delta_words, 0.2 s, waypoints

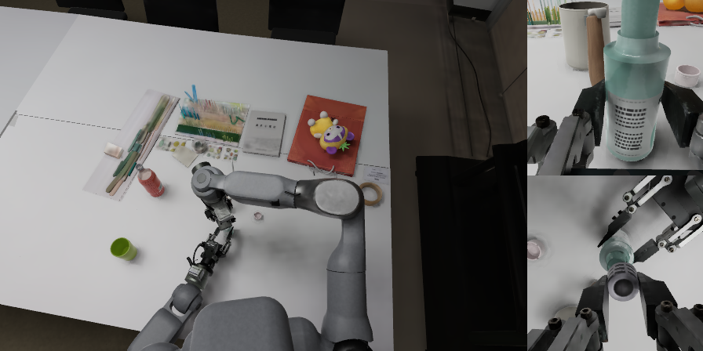R -166 1080 385, -1 100 1, -86 0 -50, 26. L -162 1181 391, 38 18 91, 92 0 -38, 41. Camera 1238, -2 89 46, 100 2 0

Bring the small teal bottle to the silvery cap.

R right 1 down 2 tipaway 0 close 11 L right 1 tipaway 0 close 12
